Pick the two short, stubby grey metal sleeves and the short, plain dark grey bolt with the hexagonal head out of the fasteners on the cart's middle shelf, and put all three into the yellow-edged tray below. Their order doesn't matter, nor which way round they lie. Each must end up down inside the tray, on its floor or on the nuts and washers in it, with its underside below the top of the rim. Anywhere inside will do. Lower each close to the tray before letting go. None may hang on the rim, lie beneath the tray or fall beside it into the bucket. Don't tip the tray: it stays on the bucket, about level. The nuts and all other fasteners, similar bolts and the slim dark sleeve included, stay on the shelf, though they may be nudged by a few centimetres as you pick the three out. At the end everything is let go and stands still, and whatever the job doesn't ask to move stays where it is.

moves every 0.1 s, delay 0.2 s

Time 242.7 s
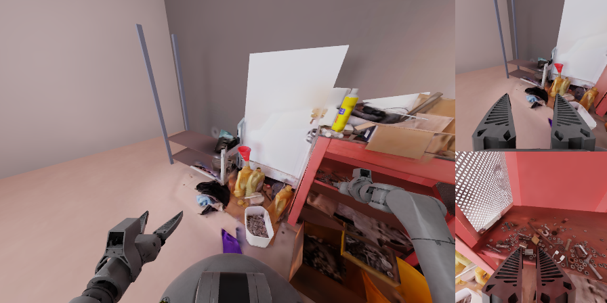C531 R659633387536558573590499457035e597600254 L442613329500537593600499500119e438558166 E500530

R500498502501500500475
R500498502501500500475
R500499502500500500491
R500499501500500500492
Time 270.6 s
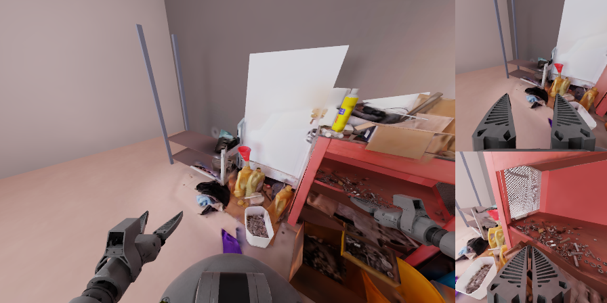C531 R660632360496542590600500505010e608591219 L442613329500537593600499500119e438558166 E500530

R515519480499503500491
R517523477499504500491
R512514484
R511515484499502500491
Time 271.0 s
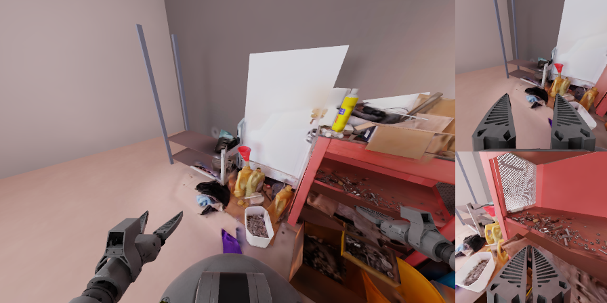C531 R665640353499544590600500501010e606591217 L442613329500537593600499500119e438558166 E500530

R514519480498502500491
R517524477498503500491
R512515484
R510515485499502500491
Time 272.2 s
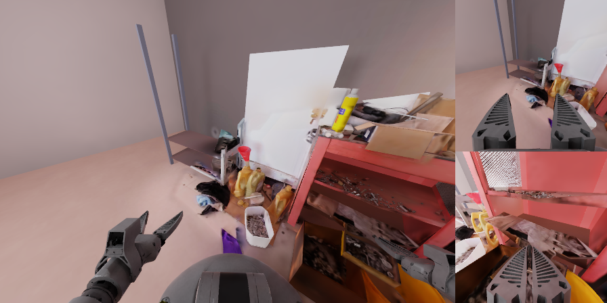C531 R679665329508550586600500491010e602594217 L442613329500537593600499500119e438558166 E500530

R510520491
R509517492
R508513499
R506513502
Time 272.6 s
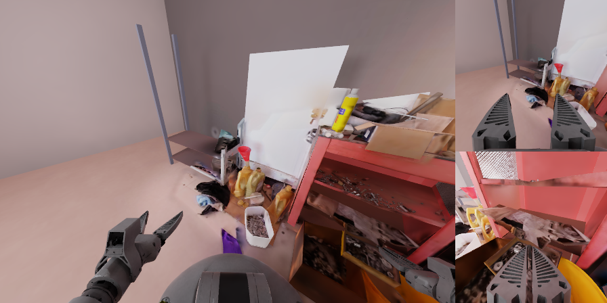C531 R682674324510551586599500489010e602596222 L442613329500537593600499500119e438558166 E500530

R505511503
R505507505
R505503505
R505501505e503499517
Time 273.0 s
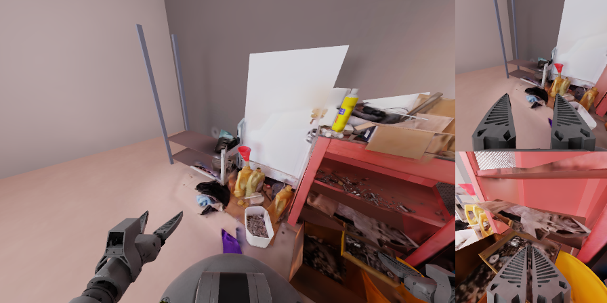C531 R683681323510551585599500489010e604596232 L442613329500537593600499500119e438558166 E500530

R504501504e503498517
R512495502e504497520
R508495506e502497521
R504499505
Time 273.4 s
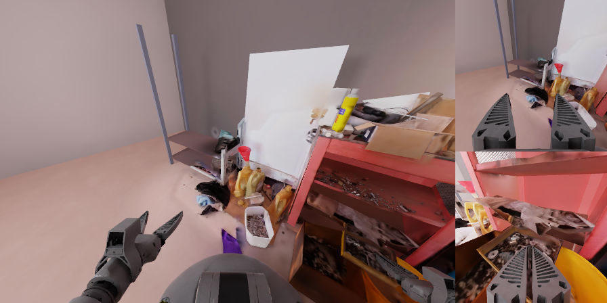C531 R684684322509551585599500489010e606595240 L442613329500537593600499500119e438558166 E500530

R502501505e501498512
R503500504
R503498504502500500515
R503498503502500500515
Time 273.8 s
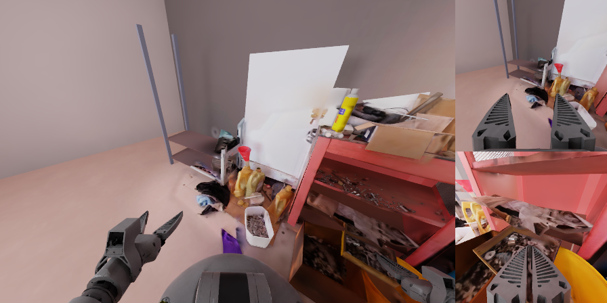C531 R684685323511552585599499488010e607594246 L442613329500537593600499500119e438558166 E500530

R503497503502500500512
R503497503
R504497503
R504497502
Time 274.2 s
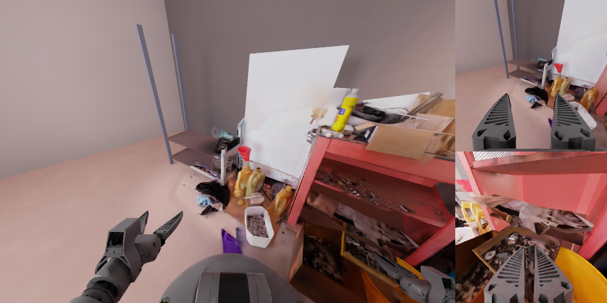C531 R684685323511552585599499488022e607594246 L442613329500537593600499500119e438558166 E500530

R503498502
R502499501
hold
hold
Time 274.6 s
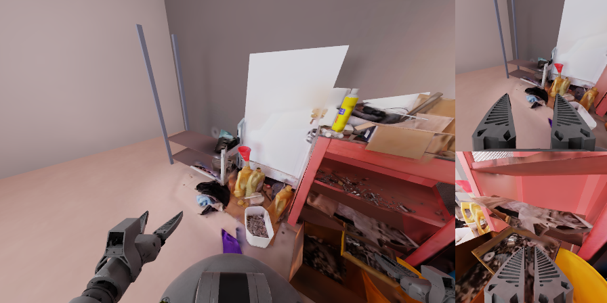C531 R685685324511551585599499488022e607594246 L442613329500537593600499500119e438558166 E500530

hold
R500491497500500500500
R504487495
R500487493e487509433
R495480482498501500540e483506408
R483477466496499501540e484497406
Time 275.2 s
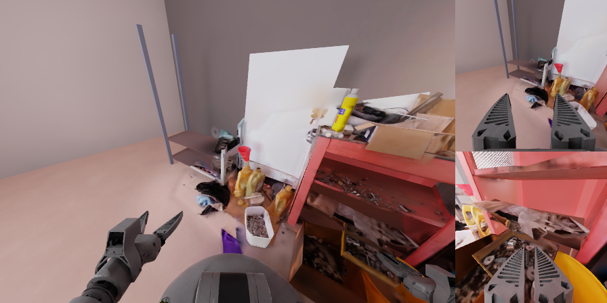C531 R688678325513548587599498487022e606594238 L442613329500537593600499500119e438558166 E500530

R485473452497500502529e487488416
R487476448497500502512e490482432
R491486457497500501506
R494490467
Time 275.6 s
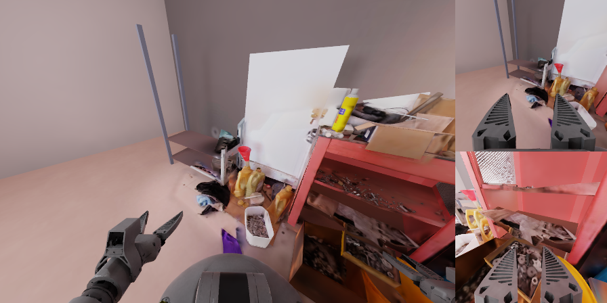C531 R684666313512549586599499487069e601593212 L442613329500537593600499500119e438558166 E500530

R497496481
R498502491
R498502496
R499502497
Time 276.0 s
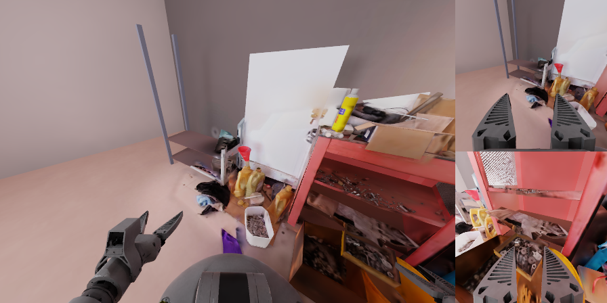C531 R683663306512550586599498487070e599589202 L442613329500537593600499500119e438558166 E500530

R499502497
R499502497
R499502498
R499501499
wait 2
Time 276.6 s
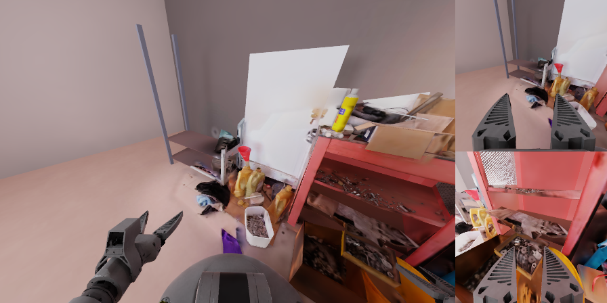C531 R683663305512551585599499487070e599589202 L442613329500537593600499500119e438558166 E500530

hold
hold
hold
hold
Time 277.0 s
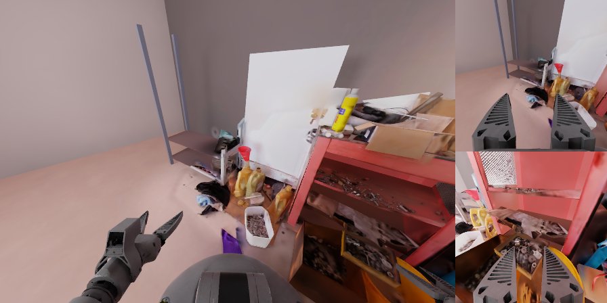C531 R683663305512551585599499487070e599589202 L442613329500537593600499500119e438558166 E500530

hold
hold
hold
hold
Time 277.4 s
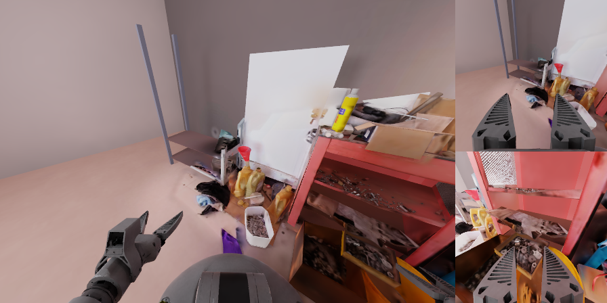C531 R683663305512551585599499487070e599589202 L442613329500537593600499500119e438558166 E500530

hold
hold
hold
hold
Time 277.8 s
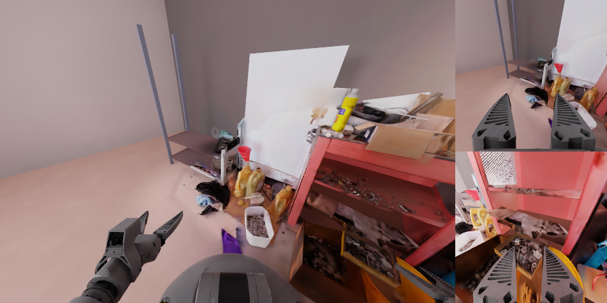C531 R683663305512551585599499487070e599589202 L442613329500537593600499500119e438558166 E500530

done
